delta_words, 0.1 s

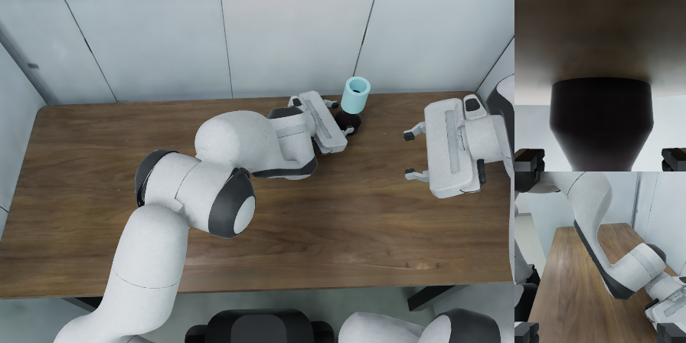R 295 716 424, -81 57 11, 14 1 99, 78. L 222 961 696, 91 18 36, -37 0 93, 78. Camera 1013, -2 88 48, 100 2 0

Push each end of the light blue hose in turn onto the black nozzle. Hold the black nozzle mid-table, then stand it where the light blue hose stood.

R right 0 close 1 L left 33 up 43 near 14 tipaway 1 tipright 3
